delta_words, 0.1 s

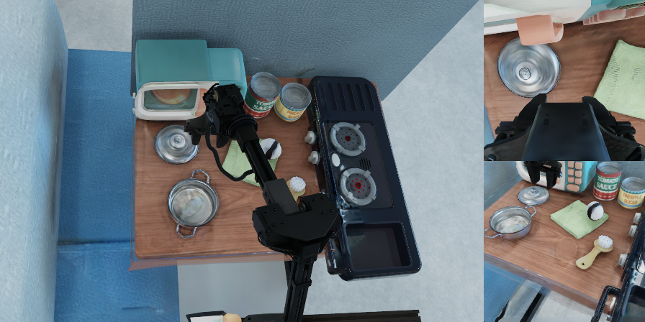R 119 808 413, -2 100 1, 100 2 2, 35. Camera 886, 20 89 41, 97 -22 0

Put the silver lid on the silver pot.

R left 29 down 9 away 8 ccw 3 tipright 1
